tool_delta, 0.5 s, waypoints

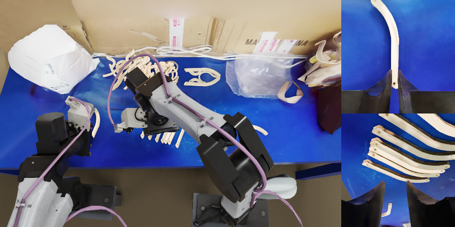R 9 761 224, 2 100 -7, -17 7 98, 32. L -249 783 188, 20 78 60, 96 -2 -29, 8. Camera 815, 1 94 33, 100 -1 0

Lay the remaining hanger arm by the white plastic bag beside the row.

R400490483479490634501 L556583478496496501492
